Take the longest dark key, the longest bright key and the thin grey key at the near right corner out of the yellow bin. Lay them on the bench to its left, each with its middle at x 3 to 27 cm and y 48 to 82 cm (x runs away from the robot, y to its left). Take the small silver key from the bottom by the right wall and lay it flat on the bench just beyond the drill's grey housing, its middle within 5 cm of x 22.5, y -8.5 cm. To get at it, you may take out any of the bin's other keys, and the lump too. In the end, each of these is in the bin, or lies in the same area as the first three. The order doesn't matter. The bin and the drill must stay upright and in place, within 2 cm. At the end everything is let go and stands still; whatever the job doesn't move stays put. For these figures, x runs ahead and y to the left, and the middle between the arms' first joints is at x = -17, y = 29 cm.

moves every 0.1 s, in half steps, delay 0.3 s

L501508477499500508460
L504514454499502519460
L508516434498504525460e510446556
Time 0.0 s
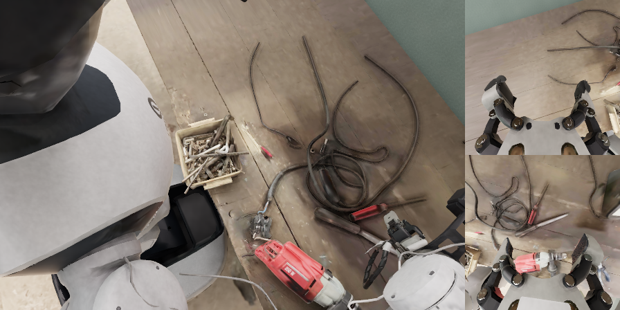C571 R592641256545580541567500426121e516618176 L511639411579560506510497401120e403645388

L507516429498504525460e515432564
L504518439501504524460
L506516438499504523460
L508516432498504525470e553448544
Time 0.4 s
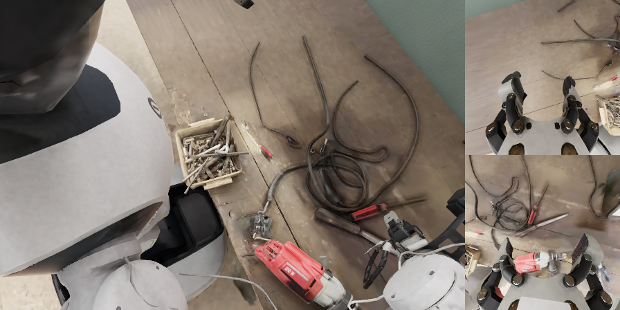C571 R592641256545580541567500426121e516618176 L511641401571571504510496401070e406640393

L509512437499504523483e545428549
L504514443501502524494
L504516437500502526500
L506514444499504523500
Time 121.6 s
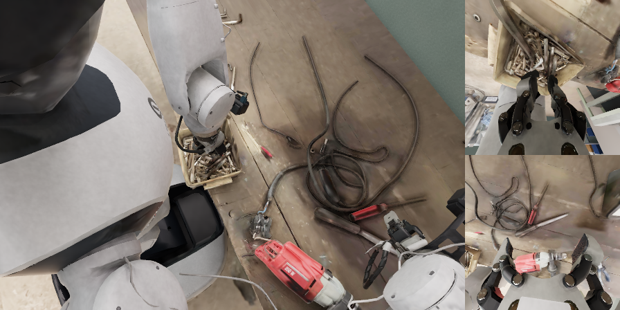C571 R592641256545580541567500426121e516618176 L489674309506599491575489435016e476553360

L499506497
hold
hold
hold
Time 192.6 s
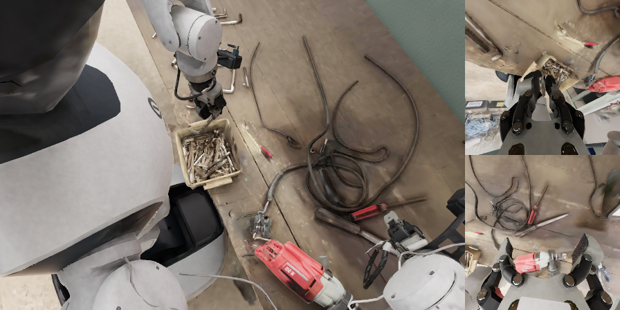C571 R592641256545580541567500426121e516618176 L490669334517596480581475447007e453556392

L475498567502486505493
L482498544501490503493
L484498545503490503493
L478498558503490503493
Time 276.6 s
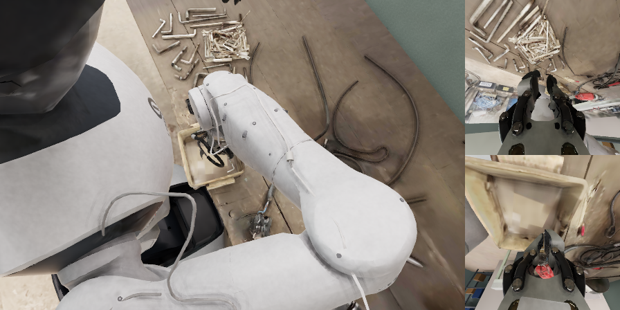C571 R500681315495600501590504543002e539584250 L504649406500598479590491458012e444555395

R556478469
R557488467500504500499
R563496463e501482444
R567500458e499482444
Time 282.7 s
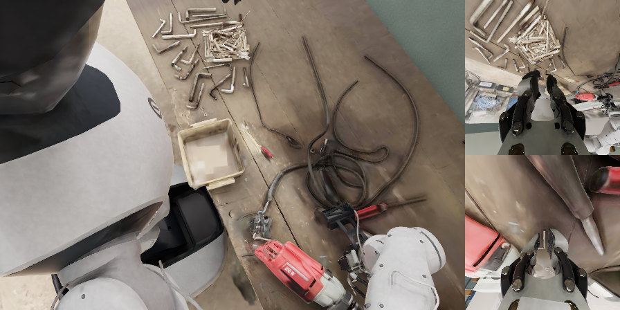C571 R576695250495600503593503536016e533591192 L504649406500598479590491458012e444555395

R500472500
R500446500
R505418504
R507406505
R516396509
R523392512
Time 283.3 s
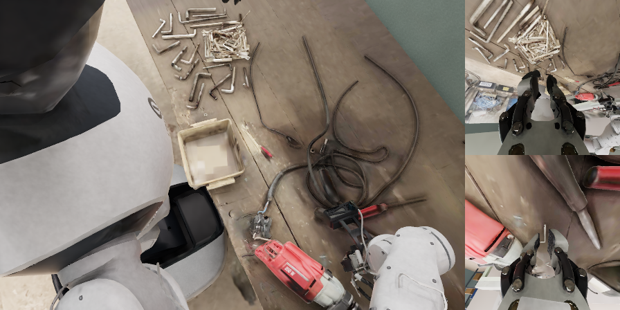C571 R575688250495600502593504536016e532589191 L504649406500598479590491458012e444555395

R528402511
R526416511
R516454504
R508484501
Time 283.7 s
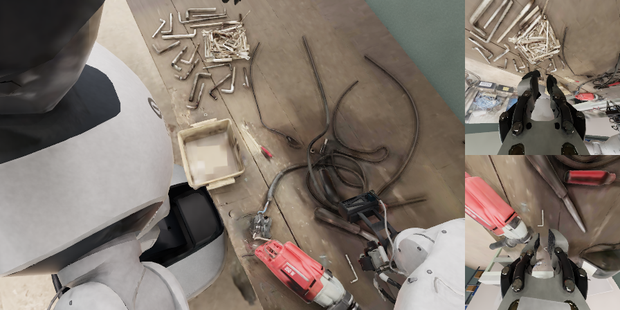C571 R578666252494600503593504536016e530581190 L504649406500598479590491458012e444555395

hold
hold
hold
hold
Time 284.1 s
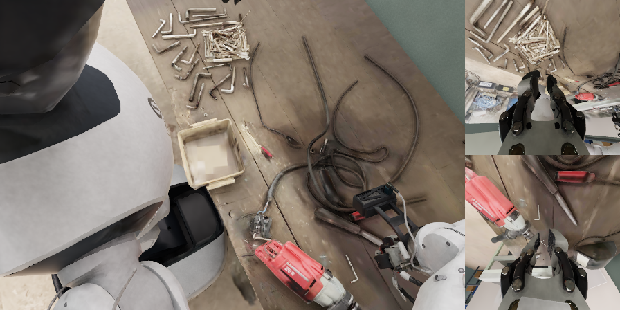C571 R580660252495600503593503536016e529578191 L504649406500598479590491458012e444555395

hold
hold
hold
hold
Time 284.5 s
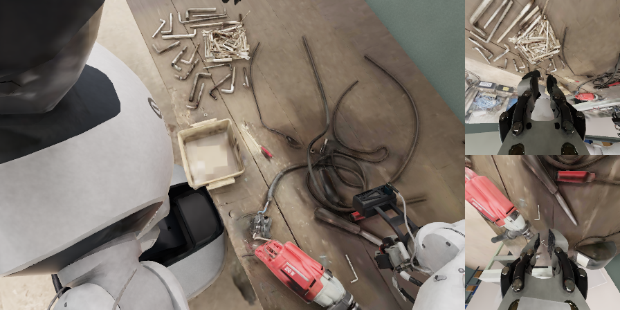C571 R580660252495600503593503536016e529578191 L504649406500598479590491458012e444555395

hold
hold
hold
hold
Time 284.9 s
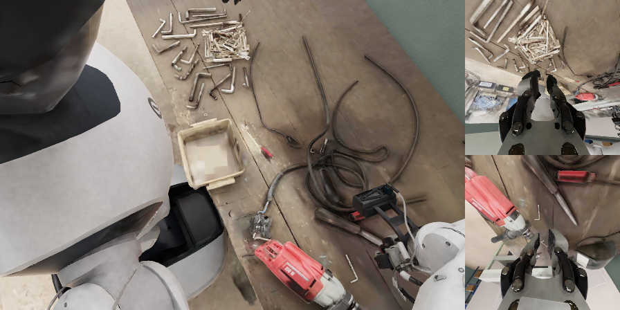C571 R580660252495600503593503536016e529578191 L504649406500598479590491458012e444555395

hold
hold
hold
hold
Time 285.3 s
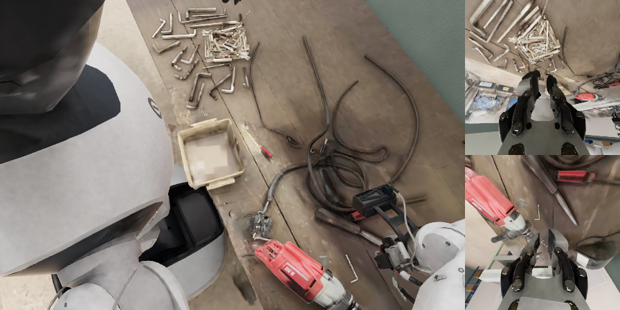C571 R580660252495600503593503536016e529578192 L504649406500598479590491458012e444555395

done
